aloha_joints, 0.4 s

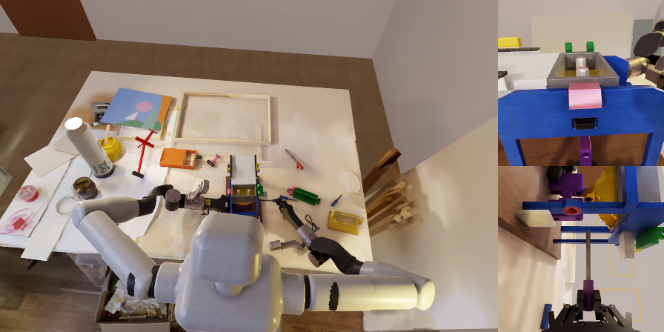R joints 35 80 -86 -122 -31 14 -37, 389 -151 71, 79 61 0, 0 0 100, 12. L joints -85 53 125 -97 -71 -25 -30, 378 25 25, 9 -96 -26, -100 -9 -1, 14. Camera -195 -36 1152, 57 1 -82, 6 -100 3
[-1.482, 0.932, 2.176, -1.696, -1.233, -0.434, -0.530, 0.20, 0.610, 1.389, -1.506, -2.134, -0.535, 0.245, -0.641, 0.18]

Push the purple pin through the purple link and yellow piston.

[-1.495, 0.947, 2.174, -1.712, -1.234, -0.422, -0.530, 0.00, 0.610, 1.389, -1.506, -2.134, -0.535, 0.245, -0.641, 0.01]
